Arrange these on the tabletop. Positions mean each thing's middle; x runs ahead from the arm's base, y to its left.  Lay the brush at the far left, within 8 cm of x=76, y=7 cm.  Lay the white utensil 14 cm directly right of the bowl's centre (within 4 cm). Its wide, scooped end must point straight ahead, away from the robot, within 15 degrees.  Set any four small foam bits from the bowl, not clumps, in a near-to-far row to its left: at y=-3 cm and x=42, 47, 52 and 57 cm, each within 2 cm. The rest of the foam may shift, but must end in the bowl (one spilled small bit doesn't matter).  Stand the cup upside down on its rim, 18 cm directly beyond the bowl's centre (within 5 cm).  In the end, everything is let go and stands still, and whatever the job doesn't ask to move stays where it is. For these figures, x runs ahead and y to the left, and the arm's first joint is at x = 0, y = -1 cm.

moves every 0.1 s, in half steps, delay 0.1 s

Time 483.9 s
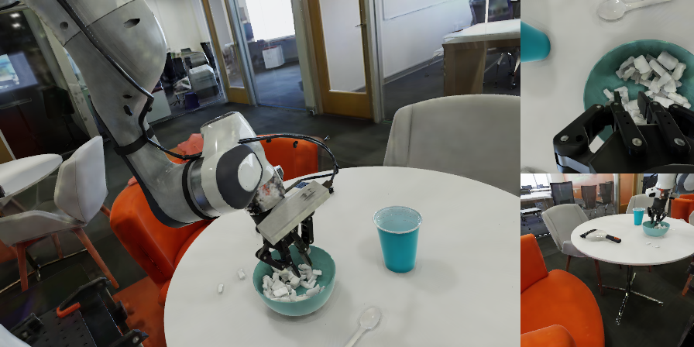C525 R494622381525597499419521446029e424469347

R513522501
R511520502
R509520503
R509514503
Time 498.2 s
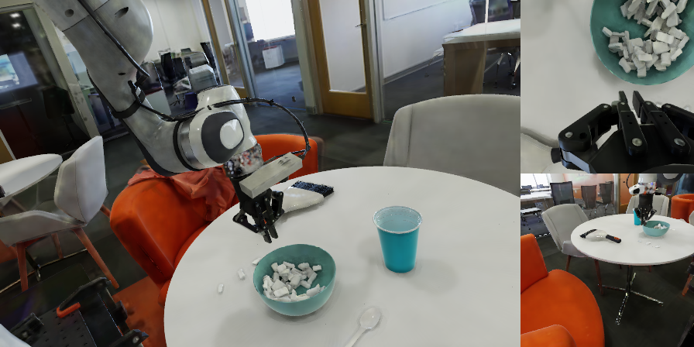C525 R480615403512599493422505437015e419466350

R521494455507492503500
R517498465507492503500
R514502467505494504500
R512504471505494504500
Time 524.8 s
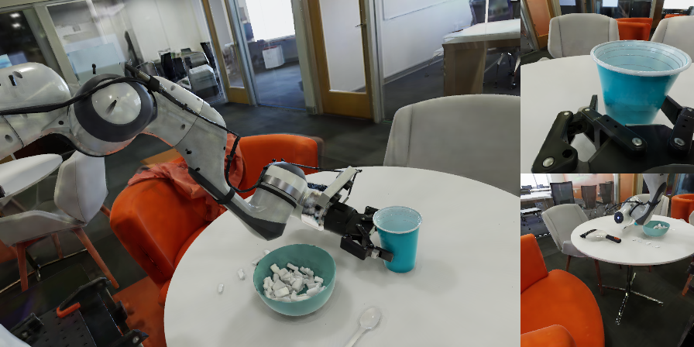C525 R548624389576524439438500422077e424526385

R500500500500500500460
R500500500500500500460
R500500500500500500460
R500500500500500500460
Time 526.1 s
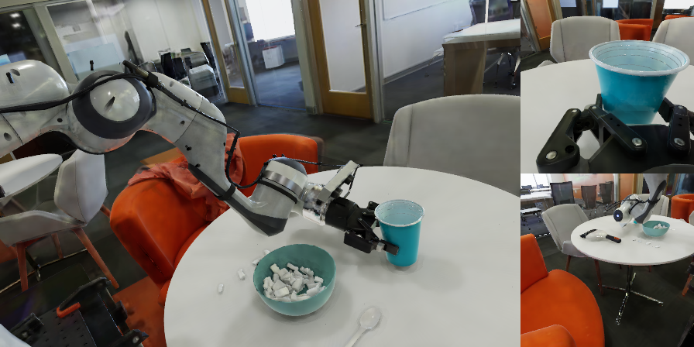C525 R550619390576523440438502422074e424523385

R476404497534512472490
R468424492539514469490
R465442490541514468490
R462456489543514467490
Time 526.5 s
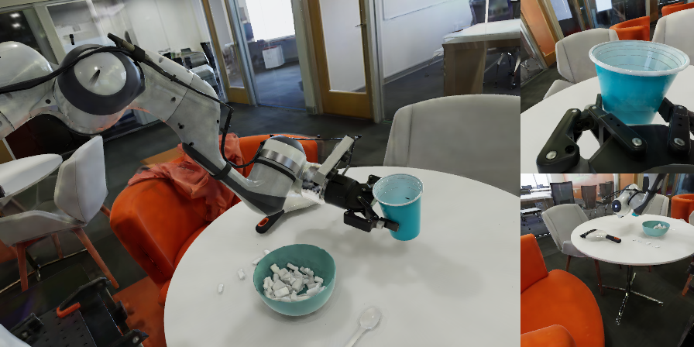C525 R552606392577522440436523427074e422514386

R461464492543514467490
R461470495543514467490
R462474497543514467490
R462476497546516467490
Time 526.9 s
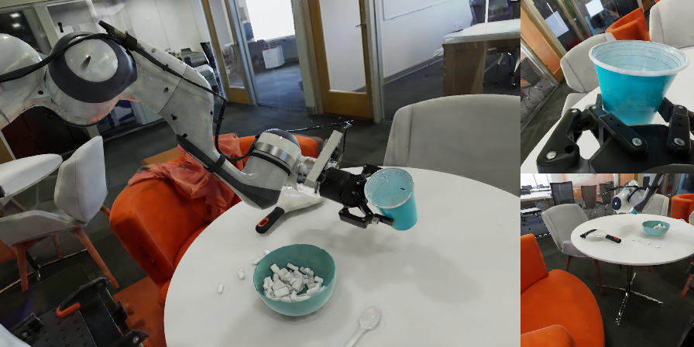C525 R550602393577521440438548438074e420510388

R462478497546516467490
R462480497546516467490
R461482495546516467490
R459484496546516467490
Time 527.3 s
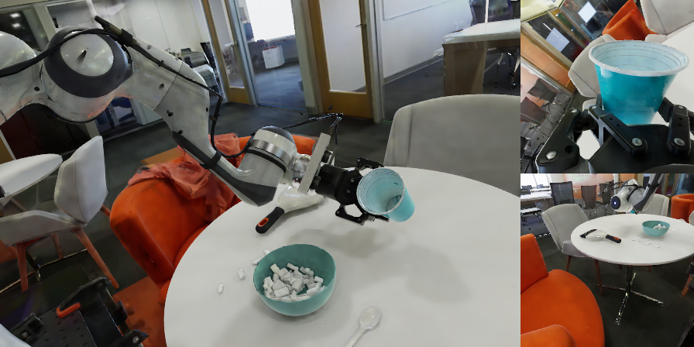C525 R548601395578521441446570454074e418509389

R458486494546516467490
R458486494546518467490
R458486494546518467490
R458486494546518467490
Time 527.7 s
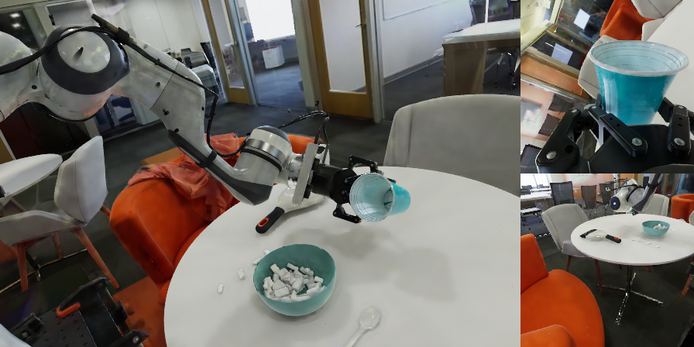C525 R546600397578520441457586473074e416508390

R460486493546518467490
R458486492546518467490
R458486492546518467490
R458486492544518468490
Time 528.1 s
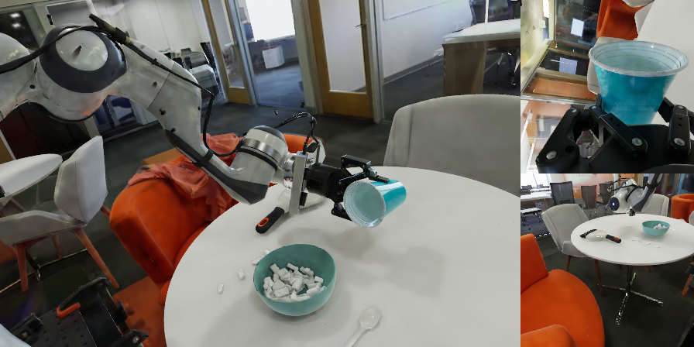C525 R543600399578520441472596496074e414507392

R458488492544518468490
R458488492546518467490
R457488490546520467490
R457486490544520466490
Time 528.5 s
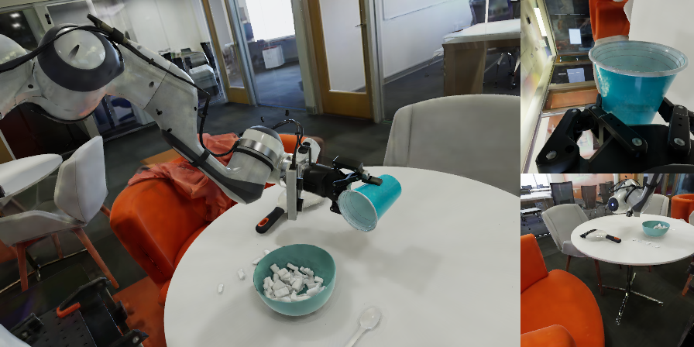C525 R541600401579520442491597521074e412507394

R457486490543520467490
R457486490543518467490
R459486489542520465490
R459488489542520465490
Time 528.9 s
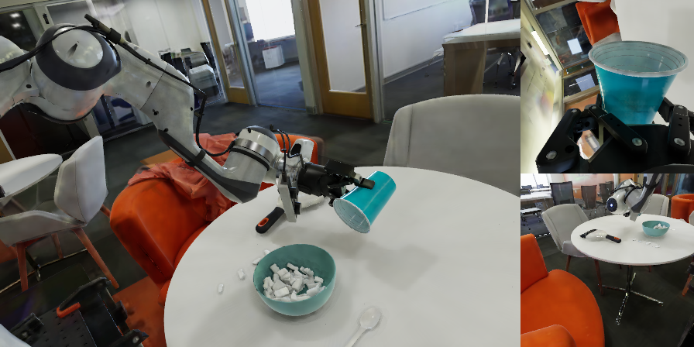C525 R539600403579521442508590543074e410507395

R459488489542520465490
R461488488542520465490
R461490488541520463490
R462492487541520463490
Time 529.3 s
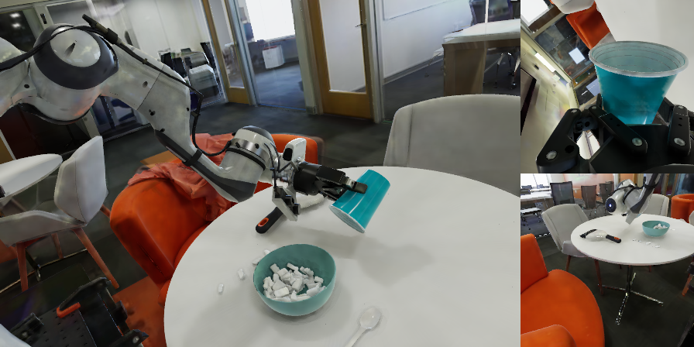C525 R536601404578521442522578559074e409507396

R462492487541520463490
R462494487541520463490
R464496486541520463490
R464498486541520463490
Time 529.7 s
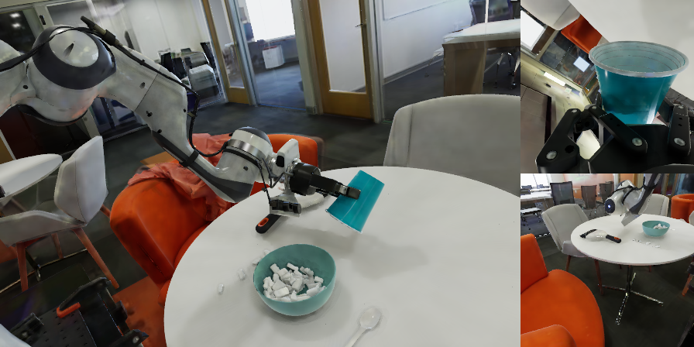C525 R534602406578522442539555574074e407508397

R466500484539520465490
R468504485539520465490
R470508484541520463490
R475518483539520465490
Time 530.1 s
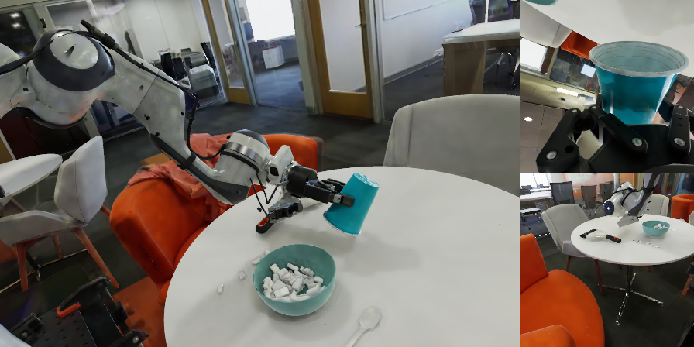C525 R532604407578522442550534580074e405509398

R479524483539520465490
R483530485534518468490
R489532488530516473490
R491530489520512480490e504532502
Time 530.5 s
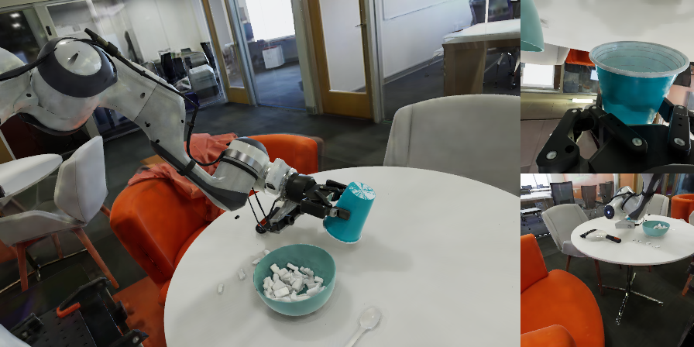C525 R530609406577523441558510581074e405512399

R492526491512508485490
R493520490506508491490
R493514490503508493490
R493510490502508496490
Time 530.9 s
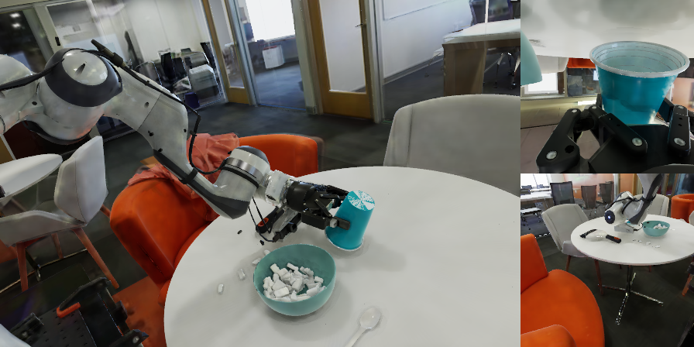C525 R530614406578522442560502580074e405517400

R493510490502508496490
R492512488501508497490
R492514488501508497490
R491510487501508497490
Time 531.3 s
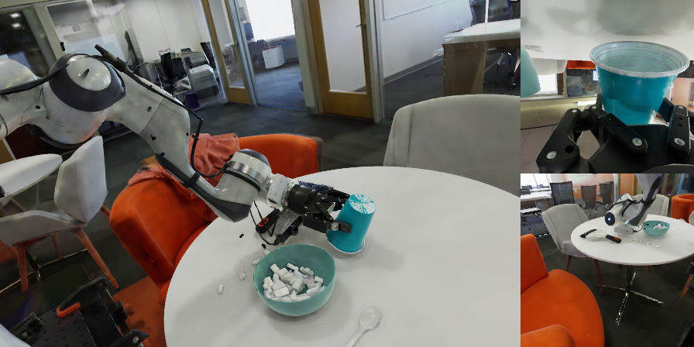C525 R530616406578522442559501581074e406519399

R489504488501510497490
R489500488502510496490
R488500486501510497514
R488500486501510497514
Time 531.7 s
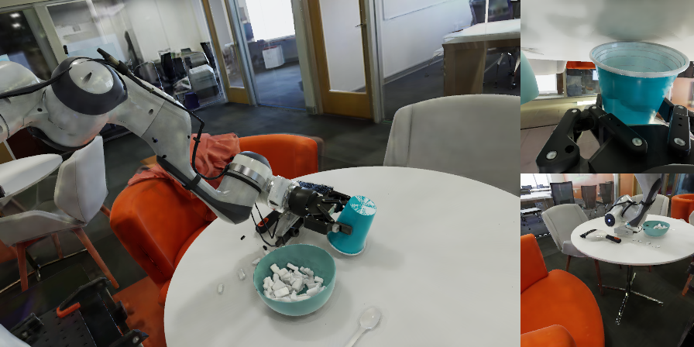C525 R531617407579521442559501581074e406520399

R487500484501510497514
R487498484501510497509
R487496484501510497500
R488496486501510497500
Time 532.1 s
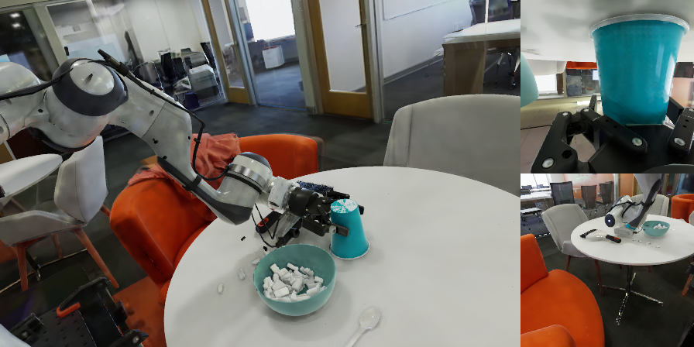C525 R531618407579521442559501581088e406520399

R487494487501510497500
R488496489501508497500
R491496489501506497500
R491496489501506497500
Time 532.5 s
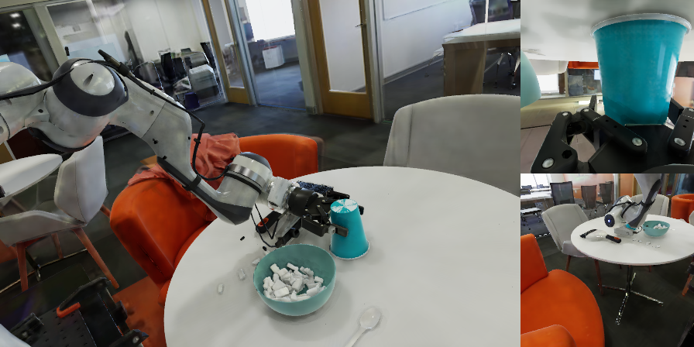C525 R530617406578521441560501580088e406521399

R491496489502506499500
R491496489502506499500
R491496489502506499500
R491496489502506499500
R491496489502506499500
R491496489499506498500
R491496494
R495496496
R496498498
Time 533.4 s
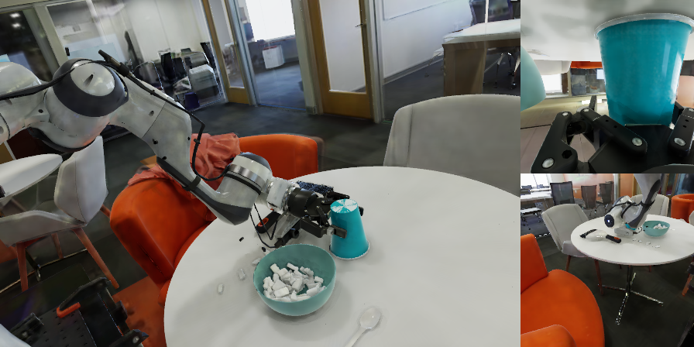C525 R529617405577521439562500579088e406521399

R497496499
hold
hold
hold
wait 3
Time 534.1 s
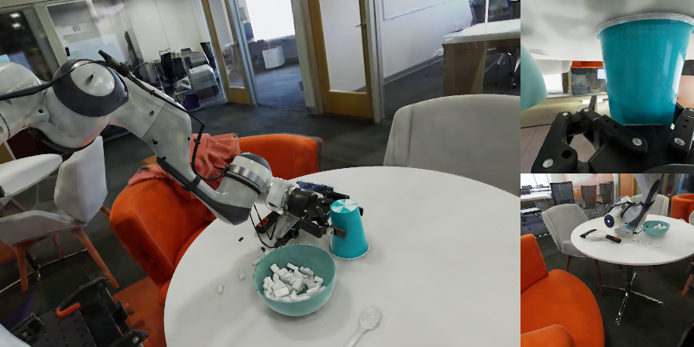C525 R529617405577520439562500578088e406521399

hold
R489484509
R481472518
R465452530
R452438537
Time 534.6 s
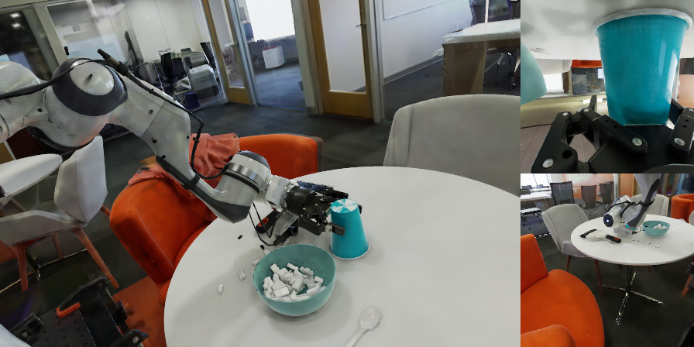C525 R529615407577520439562499578088e405519400

R436426540
R426420540
R424424534499500506500
R428430526499500506500
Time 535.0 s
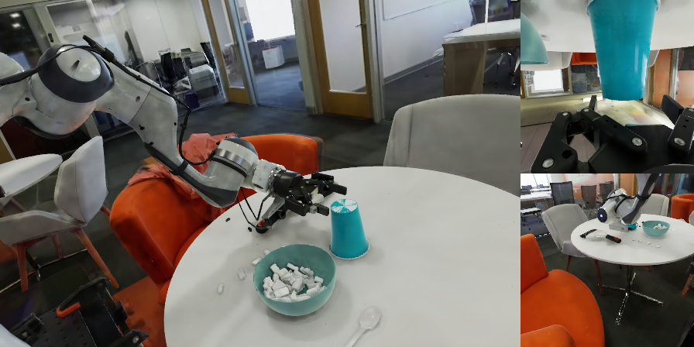C525 R522605415577519439562498578088e400512402

R441444513497500507500
R455458504497502507500
R470476494497502507500
R480488487497500507500
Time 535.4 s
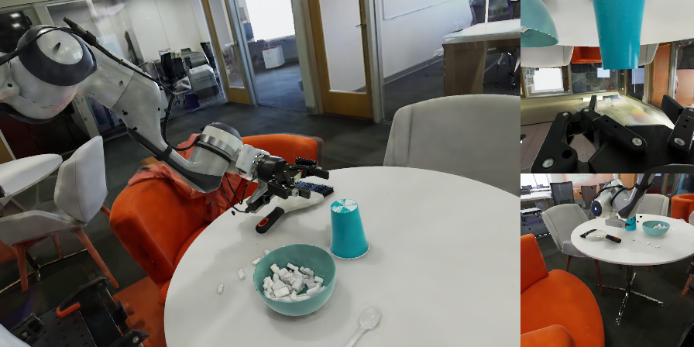C525 R514597421577520439562498578088e395504403

R487496484
R490498485
R492498488
R492498491
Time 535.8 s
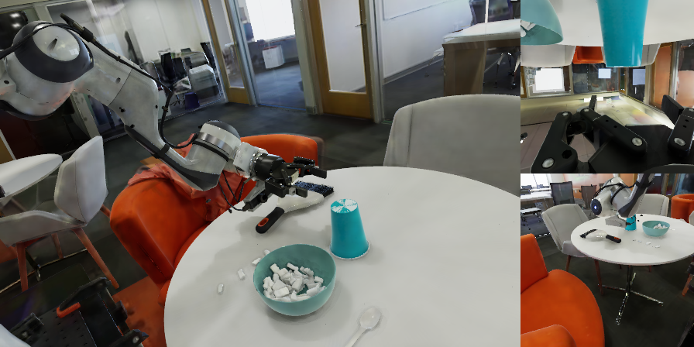C525 R513596420576520439563499578088e394503403

R493498493
R494496494
R496498498
hold
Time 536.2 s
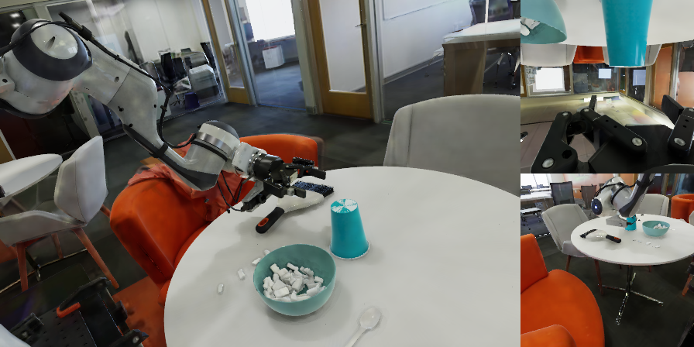C525 R512596419576521438563500578088e394502403

hold
hold
hold
hold
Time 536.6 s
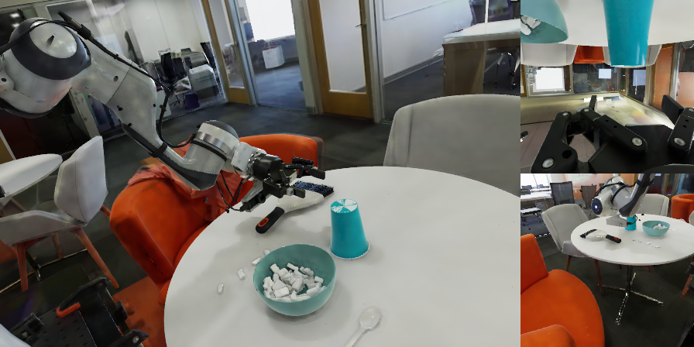C525 R512596419576521438563500578088e394501403

hold
R504500502
R504500502
R506498501
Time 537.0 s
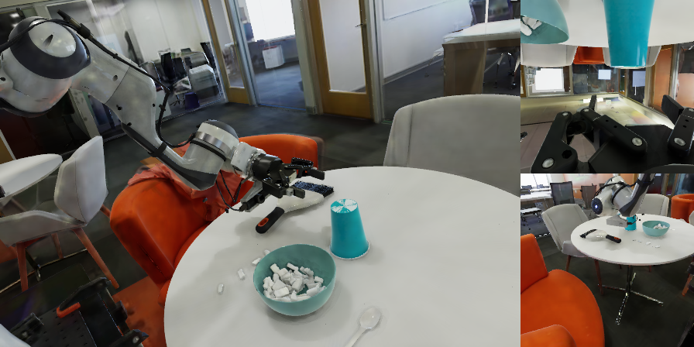C525 R512596419576521439563501578088e394501403

R504498499
R504498499
hold
hold
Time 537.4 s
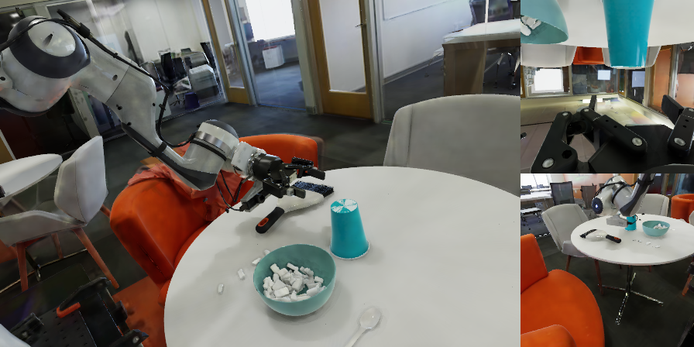C525 R512596419576522439562501578088e394501403

hold
hold
hold
hold
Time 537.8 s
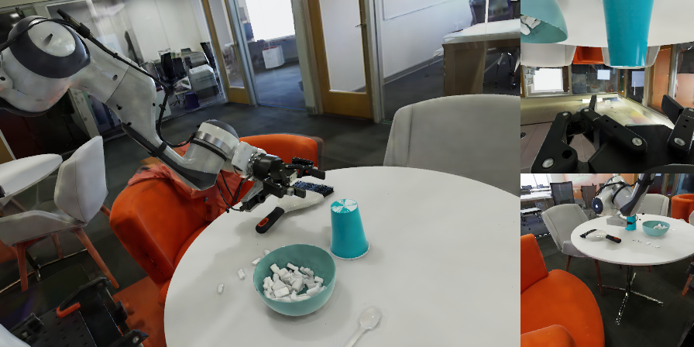C525 R512596419576521439562501578088e394501403

hold
hold
hold
hold
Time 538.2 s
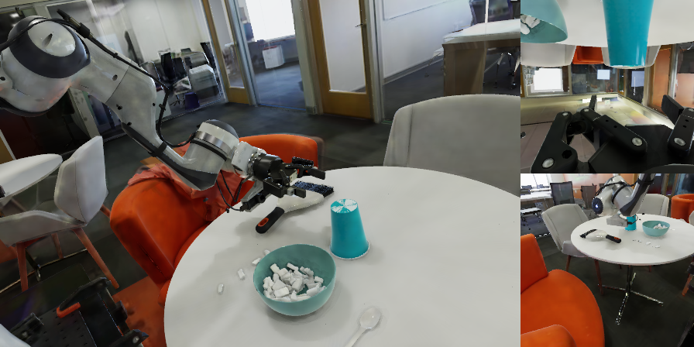C525 R512596419576521439562501578088e394501403

hold
hold
hold
hold
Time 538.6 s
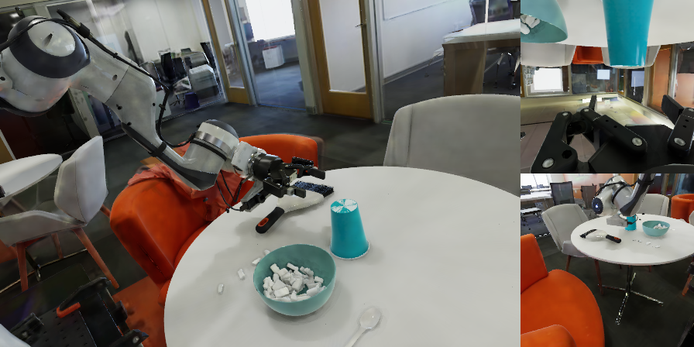C525 R512596419577521439562501578088e393501403

done
